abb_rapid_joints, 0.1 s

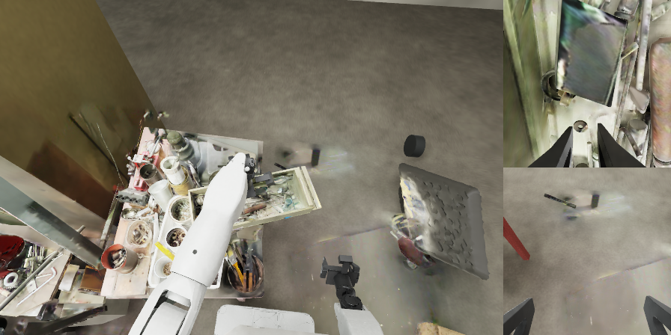R joints 18 -4 2 61 -2 12 -1, 368 -247 21, 81 -2 -59, 0 -100 4, 89. L joints 7 5 -15 -83 -83 33 87, 519 132 246, 2 0 -100, -95 -32 -2, 19. Torso joints -36. Base. Head 6 59. Camera 155 64 1059, 51 5 -86, 10 -100 -1
T_ROB_R: MoveAbsJ [18.2,-3.6,1.9,60.7,-2.4,11.6,-1.4], vmax, fine, tool0;
T_ROB_R: g_MoveTo 89.4;
T_ROB_L: MoveAbsJ [7.4,4.7,-15.1,-82.9,-82.6,32.7,87.2], vmax, fine, tool0;
T_ROB_L: g_MoveTo 19.5;
Set_torso [-36.4];
Set_base [0.0,0.0,0.0];
Set_head [5.6,58.8];

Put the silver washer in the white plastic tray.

T_ROB_L: MoveAbsJ [7.4,4.8,-15.1,-82.9,-82.6,32.7,86.2], vmax, fine, tool0;
T_ROB_L: g_MoveTo 21.0;
Set_base [-0.1,0.0,0.0];
